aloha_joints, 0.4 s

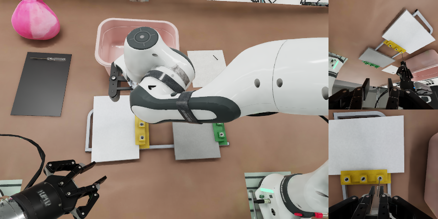R joints 67 20 -10 -114 5 135 -35, 327 -14 129, -1 0 -100, 100 -3 -1, 10. L joints -75 -44 -14 -168 52 158 99, 65 97 318, 46 -58 -67, 78 62 0, 38. Camera 10 -9 859, 37 -11 -92, -4 -99 10
[-1.313, -0.763, -0.244, -2.925, 0.903, 2.750, 1.730, 0.45, 1.164, 0.355, -0.179, -1.993, 0.091, 2.360, -0.605, 0.12]

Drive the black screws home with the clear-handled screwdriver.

[-1.313, -0.763, -0.244, -2.925, 0.903, 2.750, 1.730, 0.45, 1.259, 0.369, -0.273, -1.995, 0.139, 2.360, 0.074, 0.00]
